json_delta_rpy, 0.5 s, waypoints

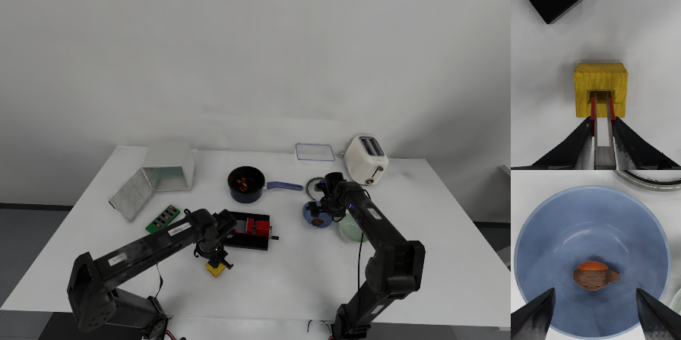R 374 -275 85, 25 2 -97, 8 -100 0, 60. L 177 134 90, 0 0 -100, -62 -78 0, 17. Camera -80 8 824, 68 -1 -73, 3 -100 3

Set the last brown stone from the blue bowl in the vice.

{"right": {"position": {"x": -0.2, "y": -0.5, "z": -61.0}, "rotation": {"roll": -0.6, "pitch": 4.2, "yaw": -1.3}}, "left": {"rotation": {"roll": 0.1, "pitch": 0.0, "yaw": 0.0}, "grip": 0.15}}
